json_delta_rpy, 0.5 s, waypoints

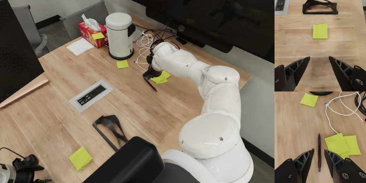R 481 -548 61, 38 -7 -92, -17 -98 0, 28. L 380 144 102, 0 -39 -92, -100 0 0, 56. Camera 9 12 815, 46 -44 -77, -69 -73 0

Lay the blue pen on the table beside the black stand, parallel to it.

{"right": {"position": {"x": -2.7, "y": 0.7, "z": -46.7}, "rotation": {"roll": 0.0, "pitch": 0.4, "yaw": -0.1}}, "left": {"rotation": {"roll": 0.0, "pitch": 0.1, "yaw": 0.0}}}
